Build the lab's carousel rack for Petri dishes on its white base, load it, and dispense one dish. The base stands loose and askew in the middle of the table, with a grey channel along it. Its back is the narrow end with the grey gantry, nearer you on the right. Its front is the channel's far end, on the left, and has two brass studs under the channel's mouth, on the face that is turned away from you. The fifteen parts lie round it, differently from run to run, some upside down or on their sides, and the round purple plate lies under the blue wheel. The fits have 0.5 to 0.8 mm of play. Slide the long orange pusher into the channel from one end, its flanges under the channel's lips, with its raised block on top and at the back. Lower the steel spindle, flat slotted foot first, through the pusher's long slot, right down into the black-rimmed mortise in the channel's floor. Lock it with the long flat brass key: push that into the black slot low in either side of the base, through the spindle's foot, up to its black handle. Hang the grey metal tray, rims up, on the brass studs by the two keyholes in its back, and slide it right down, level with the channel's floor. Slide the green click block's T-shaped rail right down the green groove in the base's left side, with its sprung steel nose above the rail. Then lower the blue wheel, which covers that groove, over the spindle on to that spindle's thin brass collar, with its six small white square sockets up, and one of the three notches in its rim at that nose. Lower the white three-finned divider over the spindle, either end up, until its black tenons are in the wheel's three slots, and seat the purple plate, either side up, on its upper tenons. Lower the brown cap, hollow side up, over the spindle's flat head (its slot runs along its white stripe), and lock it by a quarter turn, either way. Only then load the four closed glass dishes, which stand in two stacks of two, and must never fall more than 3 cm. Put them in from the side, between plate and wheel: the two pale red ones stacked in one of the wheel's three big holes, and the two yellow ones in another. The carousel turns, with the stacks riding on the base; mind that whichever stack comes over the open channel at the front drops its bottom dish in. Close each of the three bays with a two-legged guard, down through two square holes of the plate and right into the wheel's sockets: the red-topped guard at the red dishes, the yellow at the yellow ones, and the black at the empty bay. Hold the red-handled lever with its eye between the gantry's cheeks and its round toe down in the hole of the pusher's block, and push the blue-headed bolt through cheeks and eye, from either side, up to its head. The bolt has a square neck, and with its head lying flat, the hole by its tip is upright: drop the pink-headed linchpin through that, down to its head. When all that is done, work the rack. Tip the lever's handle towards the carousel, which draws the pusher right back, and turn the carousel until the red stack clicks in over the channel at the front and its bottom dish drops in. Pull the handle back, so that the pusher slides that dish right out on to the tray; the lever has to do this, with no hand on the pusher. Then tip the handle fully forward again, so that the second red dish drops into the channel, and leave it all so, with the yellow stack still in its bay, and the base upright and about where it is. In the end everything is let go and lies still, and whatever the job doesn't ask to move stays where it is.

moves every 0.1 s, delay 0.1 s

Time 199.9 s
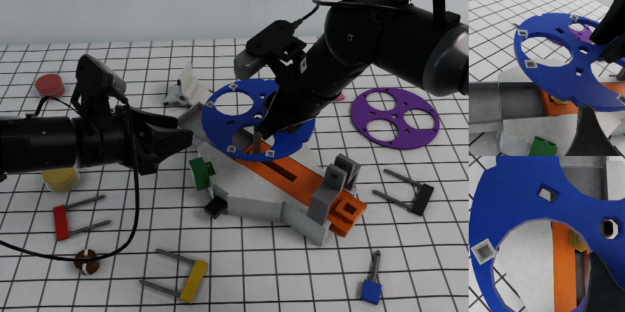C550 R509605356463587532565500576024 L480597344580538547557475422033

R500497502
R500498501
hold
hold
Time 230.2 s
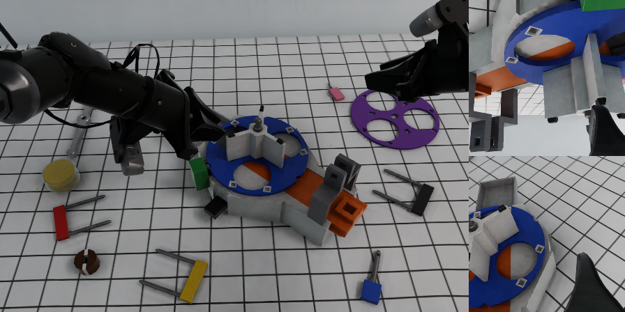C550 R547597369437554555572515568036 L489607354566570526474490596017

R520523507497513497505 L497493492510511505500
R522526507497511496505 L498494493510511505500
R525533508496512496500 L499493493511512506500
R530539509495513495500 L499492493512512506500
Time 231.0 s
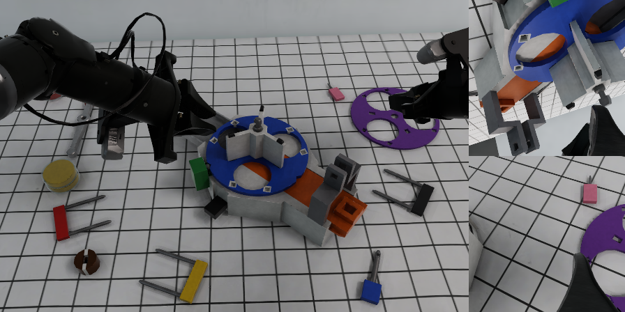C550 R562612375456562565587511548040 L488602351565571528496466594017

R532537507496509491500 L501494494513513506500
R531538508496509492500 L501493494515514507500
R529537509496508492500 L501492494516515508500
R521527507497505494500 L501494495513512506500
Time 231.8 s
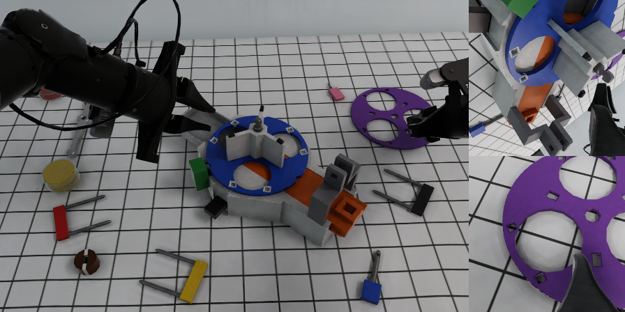C550 R576631381474570566594502535040 L487597348564570532527440576017

R499505501 L498492497521516509500
R499503501 L498492498521516509500
R499503500 L497493499521516509500
R498503500 L496493500521515509500
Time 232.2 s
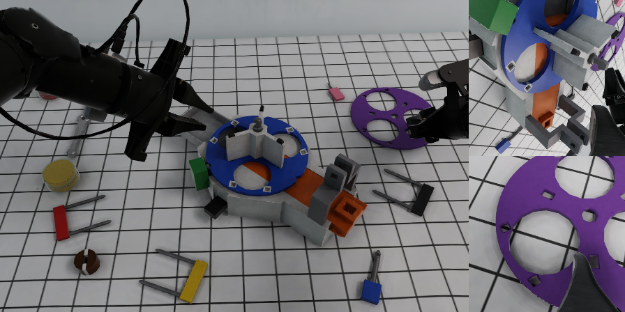C550 R576631381474570567594501535040 L486594347564568535545430556017

R499503500 L496493501521515509500
R499502500 L495493501521515509500
L496494501521515509500
L496494501521515509500
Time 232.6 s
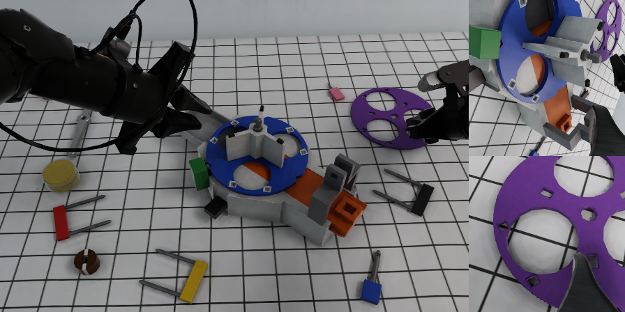C550 R576632381475570567594501535040 L486593346564567538558426534017

L496495502521514508500
L496495503521514508500
L496496503520514508500
L496496502520515509500
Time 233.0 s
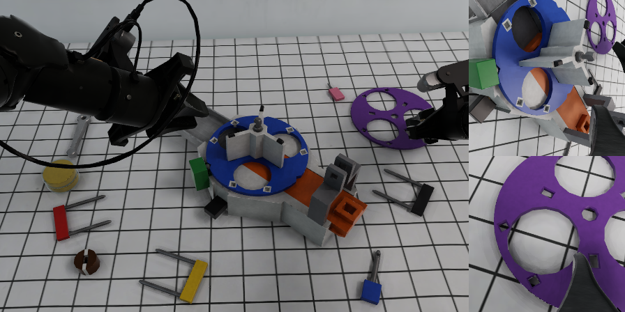C550 R576632381475570567594501535040 L485592346565564541569428504017

L497497502520515509500
L498497501520515508500
L498498502520515508500
L498498502520515508500
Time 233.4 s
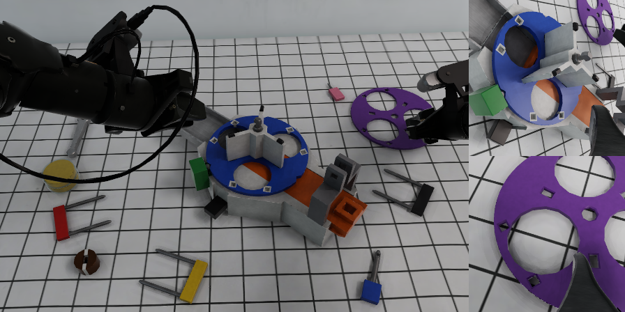C550 R576632381475570567594501535040 L484592345567562542574436477017

L498498501521515508500
L498499501521514508500
L498498501520514508500
L498498501520514509500
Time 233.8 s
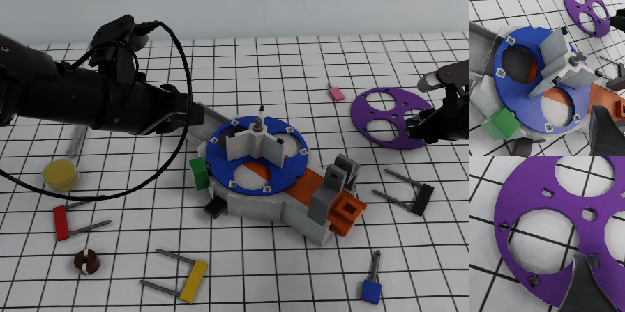C550 R576632381475570567594501535040 L484592345568559543573448455017

L498498501520514509500
L498498500520514509500
L498498500519513508500
L498497500517511508500
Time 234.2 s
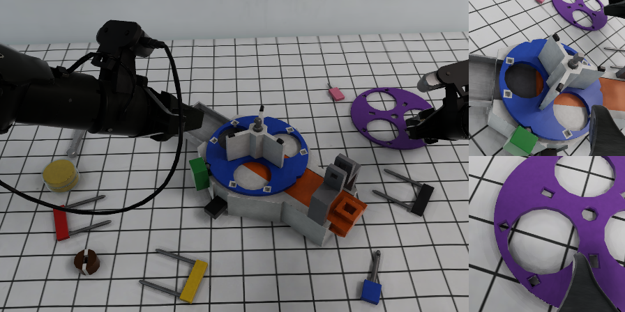C550 R576632381475570567594501535040 L484592345570557543567469432017

L498497500514508506500
L498496500511506505500
L498497501506503503500
L498498502503501501500
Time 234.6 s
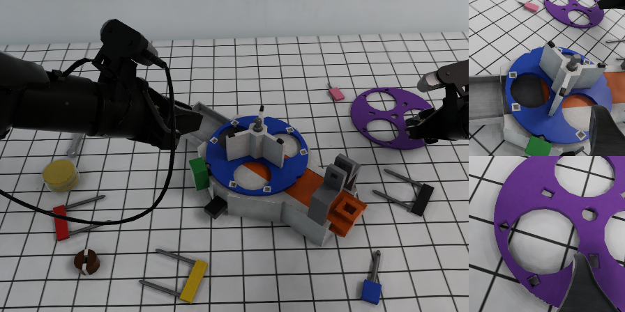C550 R576632381475570567594501535040 L484591344571555544562482423017

L498498502
L499498502
L499498501
L500498501
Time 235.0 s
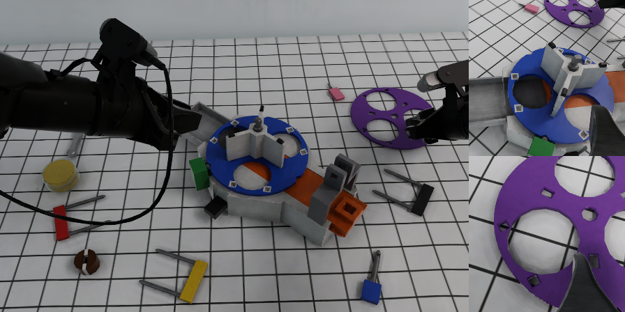C550 R576632381475570567594501535040 L483591344571555544562482423017

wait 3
R498506507
R496512513
R497511512500501500500
R497512511
R497510511
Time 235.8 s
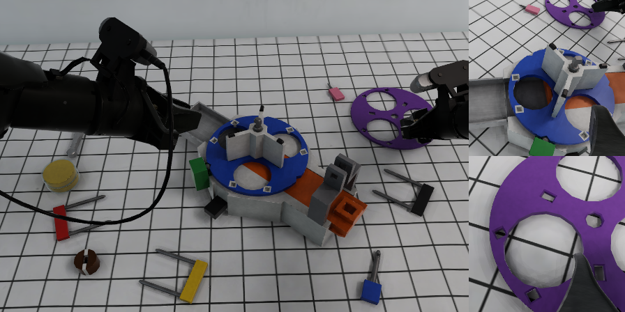C550 R574635385475571566594500535040 L483591344571555545562483423017

R497509511
R498508509
R498507508
R498506507
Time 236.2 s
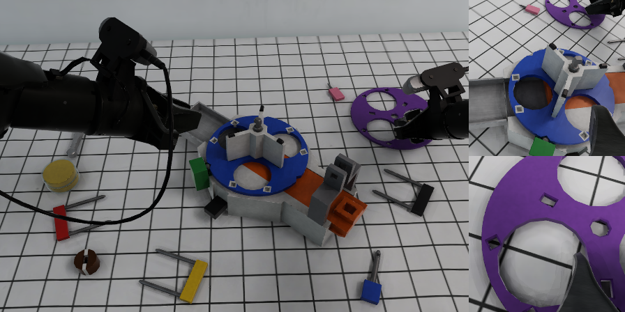C550 R574638388475571566594500535040 L483591344571555545562483423017

R498504506
R499505505
R499505505
R499504504
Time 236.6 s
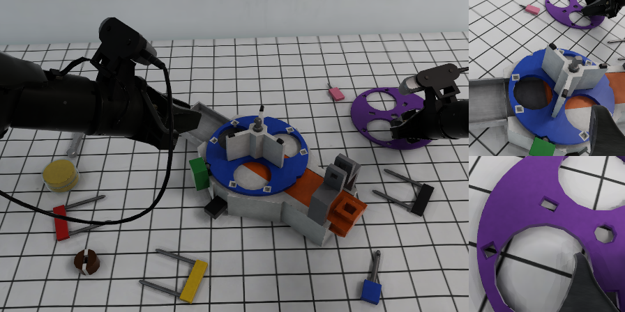C550 R573640389475571566594500535040 L483591344571555545562483423017

R499503503
R499501502
hold
hold
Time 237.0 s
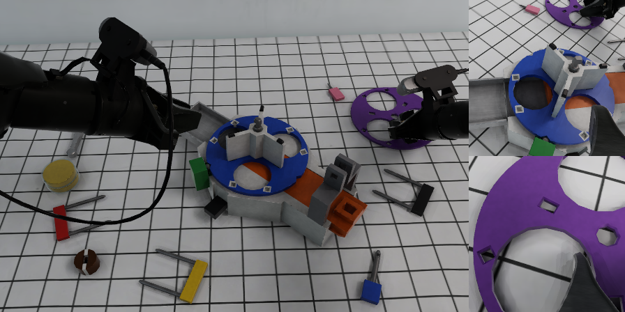C550 R573641390475571566594501534040 L483591344571555545562483423017

hold
hold
R500500500500500500461
R500500500500500500461
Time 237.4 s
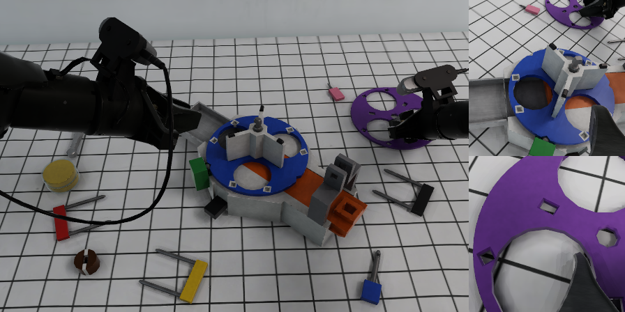C550 R573641390475570567594501534026 L483591344571555545562483423017

R500500500500500500474
R500500500500500500478
R500500500500500500478
R500500500500500500478
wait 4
R500494500
R500488499
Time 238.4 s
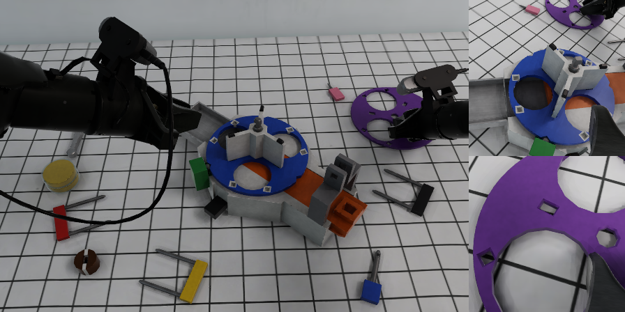C550 R573641390475570567594501534023 L483591344571555545562483423017

R496477499500499500490
R491466498501497500490
R477451495502494501490
R464441491502491502490
